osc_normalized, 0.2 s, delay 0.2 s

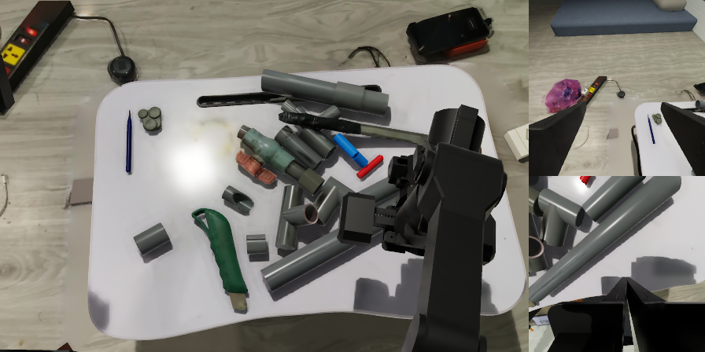R 208 -300 90, -2 0 -100, -15 -99 0, 0. L 357 235 302, 79 1 -61, 2 -100 1, 86. Camera 28 -117 840, 34 0 -94, 1 -100 0

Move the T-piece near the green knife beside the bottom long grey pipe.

[0.064, 0.158, 0.005, -0.076, 0.099, 0.339, -0.06, 0.000, 0.000, 0.000, 0.000, 0.000, 0.000, -1.00]
